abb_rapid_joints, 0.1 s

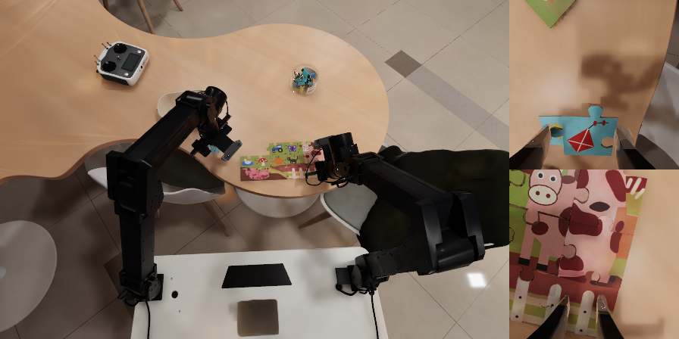R joints 11 91 46 -21 1 1, 331 -242 15, 35 6 -93, 17 -98 0, 23. L joints -26 126 107 -63 -2 109, 427 119 50, 10 -1 -100, -73 68 -8, 54. Camera 11 -4 805, 39 -1 -92, -4 -100 -1
T_ROB_R: MoveAbsJ [10.8,90.9,45.6,-21.2,1.1,0.8], vmax, fine, tool0;
T_ROB_R: g_MoveTo 22.9;
T_ROB_L: MoveAbsJ [-25.7,125.9,107.4,-63.1,-1.7,108.6], vmax, fine, tool0;
T_ROB_L: g_MoveTo 54.1;

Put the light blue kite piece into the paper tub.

T_ROB_R: g_MoveTo 22.3;
T_ROB_L: MoveAbsJ [-21.2,128.5,115.1,-63.0,-2.1,81.3], vmax, fine, tool0;
T_ROB_L: g_MoveTo 47.4;
